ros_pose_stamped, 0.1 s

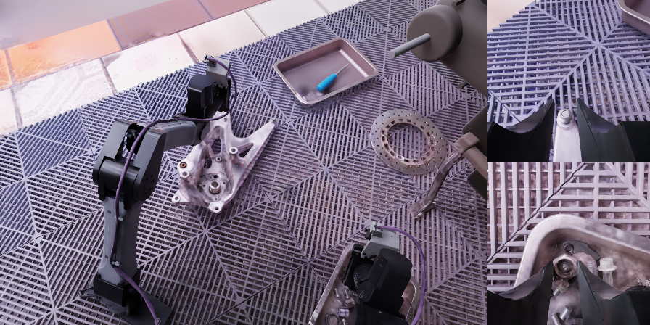R 343 -186 28, 69 18 -70, 25 -97 0, 25. L 617 356 87, 95 17 -25, 17 -99 -1, 23. Camera 76 -23 804, 43 25 -87, 50 -86 0
right_pose: {position: {x: 0.3426, y: -0.1863, z: 0.0279}, orientation: {x: -0.916, y: -0.115, z: -0.382, w: 0.048}}
right_gripper: {position: 0.0252}
left_pose: {position: {x: 0.6169, y: 0.3564, z: 0.0870}, orientation: {x: -0.788, y: -0.065, z: -0.609, w: 0.056}}
left_gripper: {position: 0.0226}

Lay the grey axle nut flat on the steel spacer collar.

right_pose: {position: {x: 0.3426, y: -0.1861, z: 0.0279}, orientation: {x: -0.916, y: -0.115, z: -0.382, w: 0.048}}
right_gripper: {position: 0.0000}
left_pose: {position: {x: 0.6170, y: 0.3564, z: 0.0872}, orientation: {x: -0.788, y: -0.065, z: -0.609, w: 0.056}}
left_gripper: {position: 0.0231}
